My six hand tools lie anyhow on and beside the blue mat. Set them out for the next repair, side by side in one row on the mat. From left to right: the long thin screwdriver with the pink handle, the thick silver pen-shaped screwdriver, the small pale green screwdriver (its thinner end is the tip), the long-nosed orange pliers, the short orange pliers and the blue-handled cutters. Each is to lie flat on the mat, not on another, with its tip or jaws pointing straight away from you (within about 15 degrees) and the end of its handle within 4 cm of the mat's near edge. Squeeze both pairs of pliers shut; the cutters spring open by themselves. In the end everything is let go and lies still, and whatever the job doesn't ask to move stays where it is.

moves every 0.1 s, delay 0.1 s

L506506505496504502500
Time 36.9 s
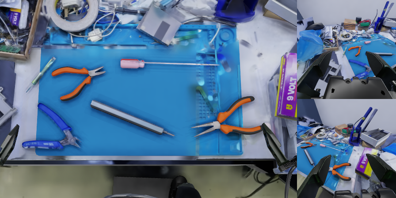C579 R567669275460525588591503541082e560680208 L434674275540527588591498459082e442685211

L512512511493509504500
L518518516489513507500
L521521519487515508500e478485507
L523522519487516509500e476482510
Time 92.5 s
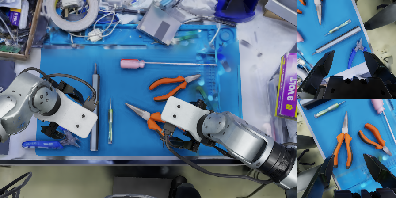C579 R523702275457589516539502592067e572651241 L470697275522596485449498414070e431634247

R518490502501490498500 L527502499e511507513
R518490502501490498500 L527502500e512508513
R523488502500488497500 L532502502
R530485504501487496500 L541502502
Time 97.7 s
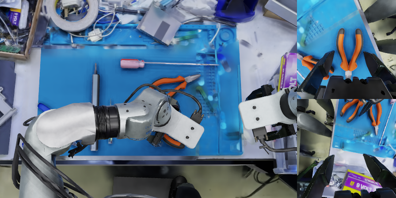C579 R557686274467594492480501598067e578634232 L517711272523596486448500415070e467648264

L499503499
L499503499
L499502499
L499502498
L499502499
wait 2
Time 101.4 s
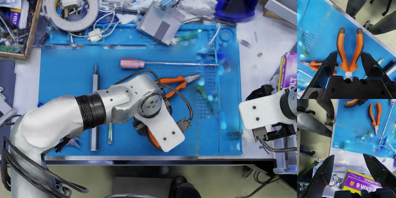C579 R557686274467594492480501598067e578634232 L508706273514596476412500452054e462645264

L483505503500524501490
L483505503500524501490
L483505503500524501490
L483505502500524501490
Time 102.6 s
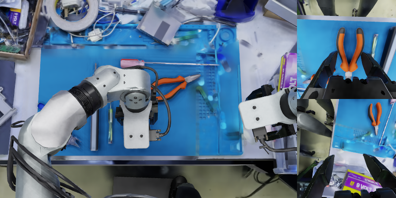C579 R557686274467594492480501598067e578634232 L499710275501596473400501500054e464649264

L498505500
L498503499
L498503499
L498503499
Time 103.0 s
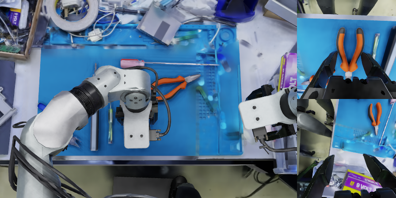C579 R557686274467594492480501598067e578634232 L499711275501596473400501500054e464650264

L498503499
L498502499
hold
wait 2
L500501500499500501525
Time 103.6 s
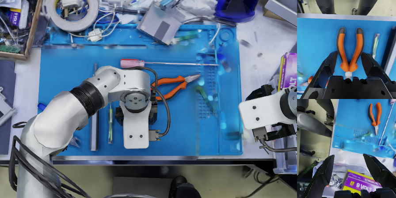C579 R557686274467594492480501598067e578634232 L499711275500596473400500500054e465650264

L500501500499500501525
L500500500499500500521
hold
hold
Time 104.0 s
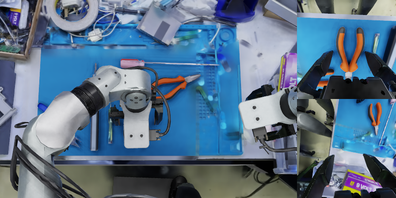C579 R557686274467594492480501598067e578634232 L499712275500596473400500500078e465650264

hold
hold
L500490500
L500481500
L493476498498493500500
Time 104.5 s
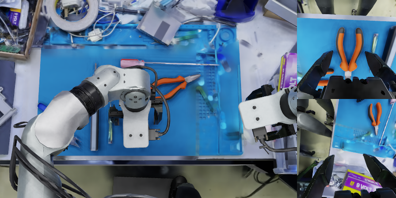C579 R557686274467594492480501598067e578634232 L498709275500596473400499499078e463649264

L486478495495487499500
L480487494492482499500
L480493493491481498500
L479498493491480497500
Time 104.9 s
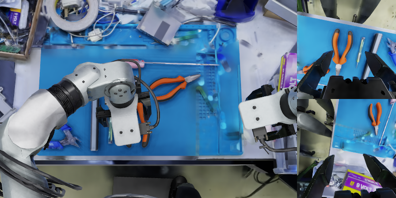C579 R557686274467594492480501598067e578634232 L491704274507594466402499479078e454645263

L477499493491480497500
L477500493491480496500e475495490
L478499494491480495500e477495489
L477500494491479495500
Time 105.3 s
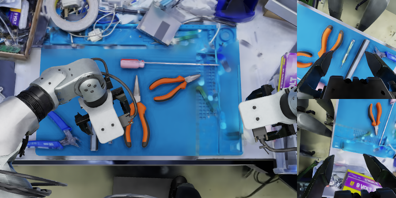C579 R557686274467594492480501598067e578634232 L481703272520589460411499455078e444644259

L478500494491479494500
L477501494492479494500
L477500495493480493500
L477500495493480493500
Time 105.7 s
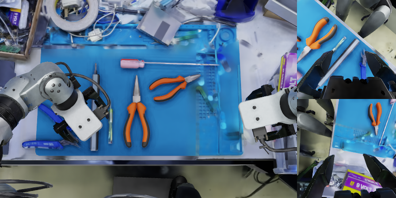C579 R557686274467594492480501598067e578634232 L472704270537583459426499433078e436644253

L478500496494480492500
L478500498495480493500
L481500499496483493500
L485499499497486494500
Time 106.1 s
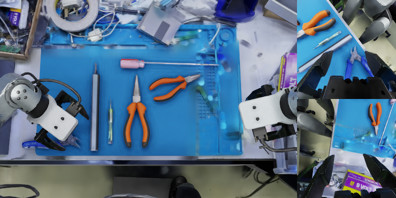C579 R557686274467594492480501598067e578634232 L465704268553577464444499417078e430645248

L491499500499492496500
L493500500499493497500
L493503499499494498500
L491503499499493498500
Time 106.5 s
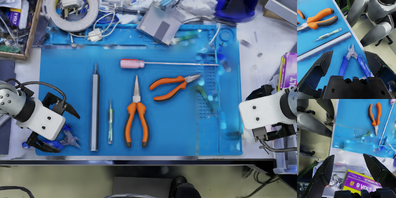C579 R557686274467594492480501598067e578634232 L462704268559574467452500412078e428646245

L492503500499494498500
L492503500499494498500
L492502500499494498500
L493502500499494498500
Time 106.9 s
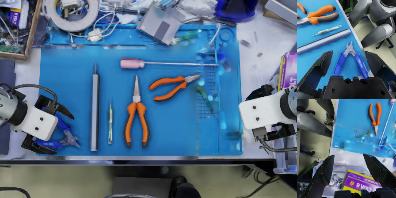C579 R557686274467594492480501598067e578634232 L459705267563572471458500409078e428647244

L494501500500496499500
L497501500
L498500500
L498501500
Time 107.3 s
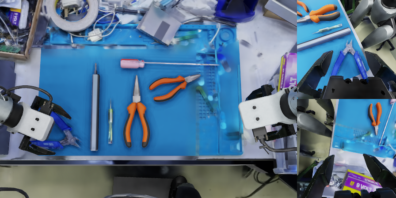C579 R557686274467594492480501598067e578634232 L458705268565571472461500408078e427648243

L498501499
L498501500
hold
hold
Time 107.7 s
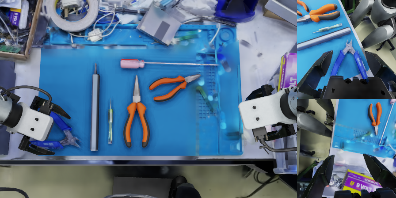C579 R557686274467594492480501598067e578634232 L458705268565571473461500408078e427648243

hold
L498502500500499500500
L497504501500498500500
L496505501
L498506502
L500506501
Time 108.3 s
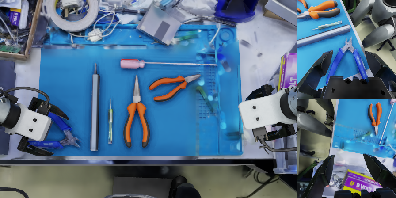C579 R557686274467594492480501598067e578634232 L457707268565571474463500407078e427649243

L501506501
L500507501
L500507501
L500507501
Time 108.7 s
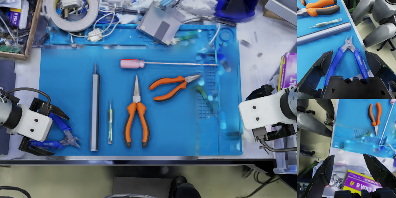C579 R557686274467594492480501598067e578634232 L457710268565571474463500407078e428651244

L500505501
L500503500
hold
hold
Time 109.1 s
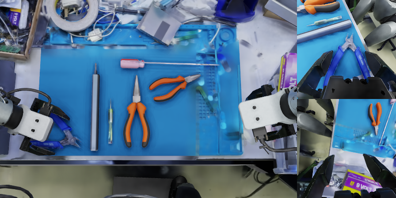C579 R557686274467594492480501598067e578634232 L457711268565571474463500407078e429652244

hold
L500500500500499500460
L500501500500499500460
L500501499499500500460
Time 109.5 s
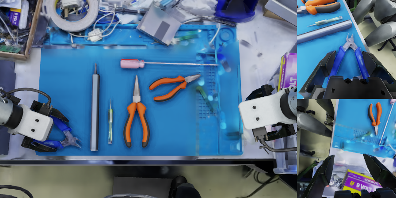C579 R557686274467594492480501598067e578634232 L457711268566571475464501407053e429652244

L499501498499500500460
L499501498499500500460
L500501499499500500460
L499489499
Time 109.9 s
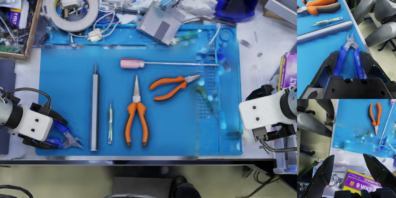C579 R557686274467594492480501598067e578634232 L457711268566571475464501407053e428651244

L499477499
L502479499
L504490499
L503498500
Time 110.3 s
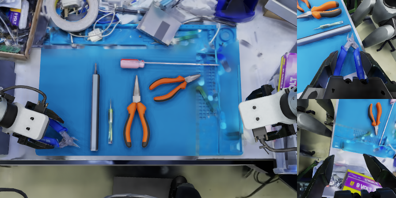C579 R557686274467594492480501598067e578634232 L457706267566571473464499407053e427648243

L501498502
L501498503
L501498503
L501498502
L501498502
hold
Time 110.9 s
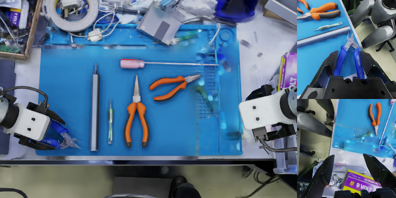C579 R557686274467594492480501598067e578634232 L457705268566571474464499407053e427647242

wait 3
L509499501500498500490
L518498501500495500490
L530499501499492501490
L537500499498490501490
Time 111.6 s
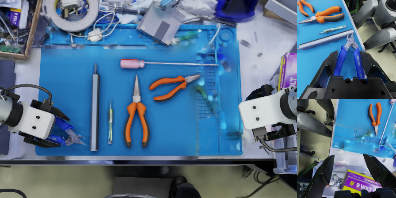C579 R557686274467594492480501598067e578634232 L462704270567571479469502405053e427645242

L529501498498493501490
L529502498498492501490
L533502500499491501490
L541501500499490500490
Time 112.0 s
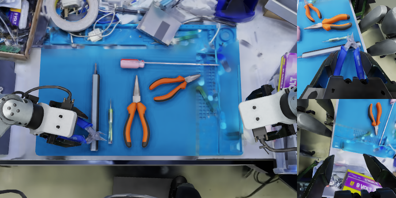C579 R557686274467594492480501598067e578634232 L474703271569571486479501402053e427643243

L527502499498493500490
L528501499498493500490
L533500502499491500490
L543499501499490500490e509508512
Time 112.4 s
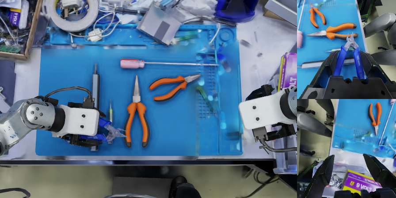C579 R557686274467594492480501598067e578634232 L485704271569572492488501401053e428643245

L529499501499492500490e506508507
L529498502499492500490
L534497504501491500490
L542498501500490500490
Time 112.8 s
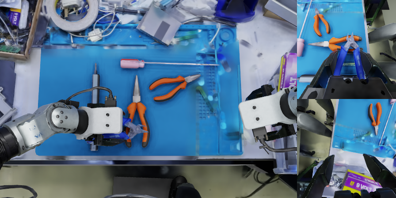C579 R557686274467594492480501598067e578634232 L496704272570572499499500400053e432645249

L527499501500493500490
L527499502499492500490
L533498504500491500490
L542498502499490499490
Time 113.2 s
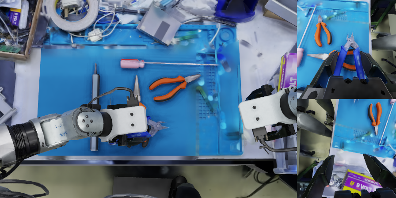C579 R557686274467594492480501598067e578634232 L508704273569572506508500400053e437648254

L526498504500492500490e518512509
L526500505500492500490e519515508
L529502505501491500490
L533501503501492499490
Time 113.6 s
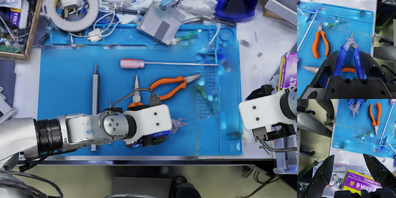C579 R557686274467594492480501598067e578634232 L519705274568572512518500402053e445652258

L520501505501493500490
L515504504500495500490
L514506502500496500490
L514506501500497499490
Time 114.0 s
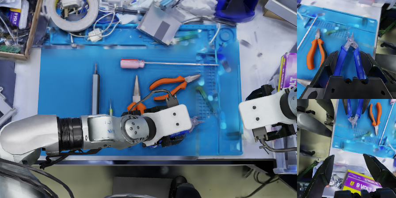C579 R557686274467594492480501598067e578634232 L525707275567572518525501403053e452655260

L512505502500497499490
L510503501
L507504500
L504504499
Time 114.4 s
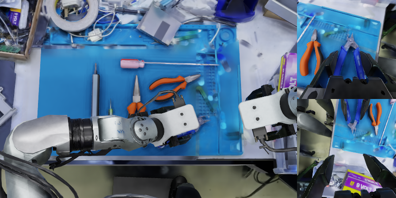C579 R557686274467594492480501598067e578634232 L528709276566572520528500404053e455658260

L503505499
L503505499
L504504498
L503503498
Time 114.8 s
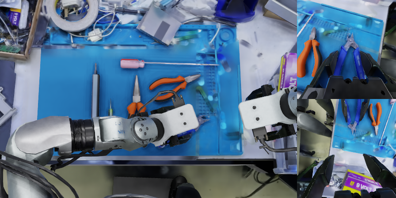C579 R557686274467594492480501598067e578634232 L528711276567572520529500404053e456659260

L502502497
L501502497
L501502497
L501502497
L500502497
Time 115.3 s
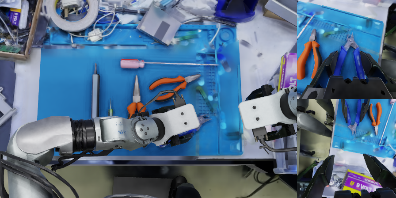C579 R557686274467594492480501598067e578634232 L529711276567571520528501404053e456659260

L500502497
L500502497
L500502497500500501530
L499502498500500501530
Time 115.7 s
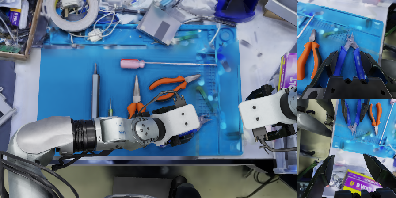C579 R557686274467594492480501598067e578634232 L529711276567572520528501404057e456659260

L500501498500500500524
L500499500500500499506
hold
hold
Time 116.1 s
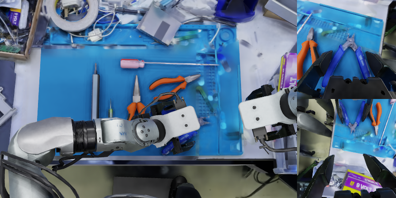C579 R557686274467594492480501598067e578634232 L529712275567572520528501404081e456659260

hold
L499491502
L498483503500501500500
L493477511501502501500
L488475517502504502500
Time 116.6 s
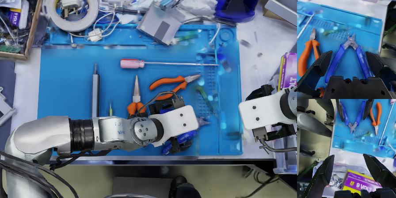C579 R557686274467594492480501598067e578634232 L527708277566573519526502404081e454656260

L481482524502505503500
L478489527503506503500
L479494528504506503500
L477495530505506503500
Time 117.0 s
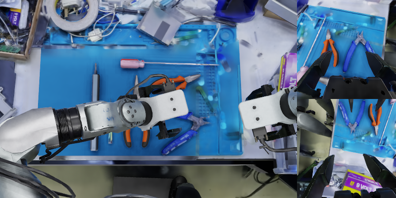C579 R557686274467594492480501598067e578634232 L519704284563576516520505402081e451650261

L476494532505506503500
L476494532505506503500
L476494532505506503500
L475493534506506503500
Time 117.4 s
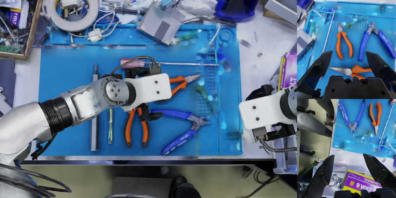C579 R557686274467594492480501598067e578634232 L510704293561578513511508401081e449648261

L475493533506505503500
L477493531506505503500e501503500
L481494527505504502500e502504500
L485493524505503501500
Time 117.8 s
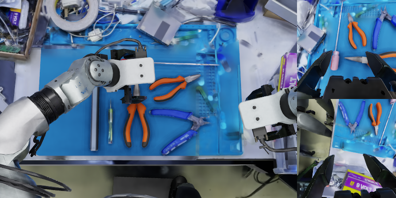C579 R557686274467594492480501598067e578634232 L502704302558580513504513401081e449648261

L488492520505503501500
L492494514504502500500
L494495512503502500500
L495496511
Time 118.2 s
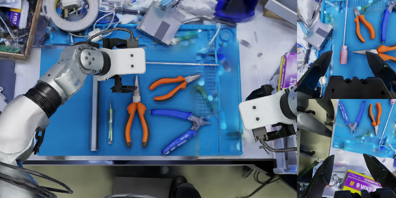C579 R557686274467594492480501598067e578634232 L498703306558580513501516401081e450649261

L494496511503501500500
L494496510
L495496509
L495497509502501500500
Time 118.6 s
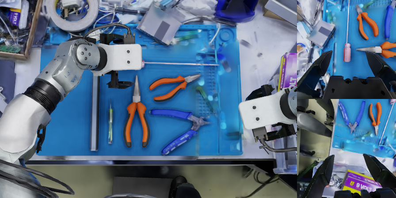C579 R557686274467594492480501598067e578634232 L496703309558581513499517401081e451649261

L495497509
L496496507
L498496505
L500496504
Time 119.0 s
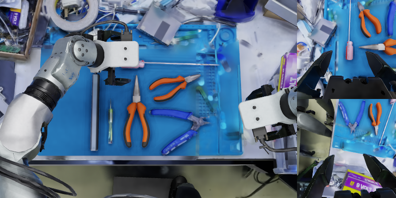C579 R557686274467594492480501598067e578634232 L495703310558581513498517402081e452650262

L499496504
L499496504
L500496503
L500497503
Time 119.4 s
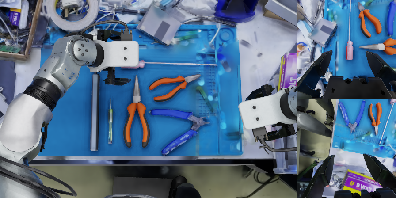C579 R557686274467594492480501598067e578634232 L495703310558581513498518402081e452650262

L500497503
L500497502
L500498501
hold
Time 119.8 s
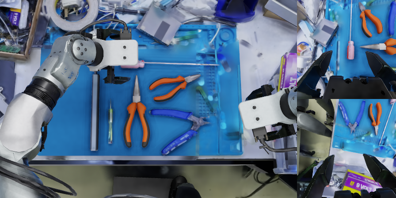C579 R557686274467594492480501598067e578634232 L495702311558580515499519402081e452650262

hold
hold
L501500500500500500461
L501500500500500500461
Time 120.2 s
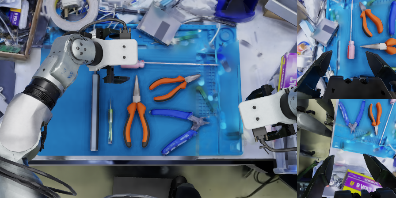C579 R557686274467594492480501598067e578634232 L495702311558580515499519402067e452650262

L500500500500500500475
L501500500500500500494
hold
hold
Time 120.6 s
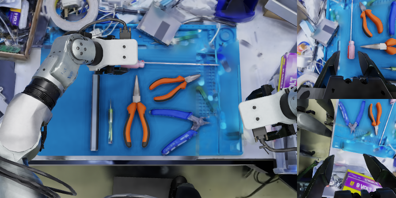C579 R557686274467594492480501598067e578634232 L495702311558580515499519402043e453650262

hold
L501502499500501500500
L503504498500502500500
L504506498
L500509498
L498509499
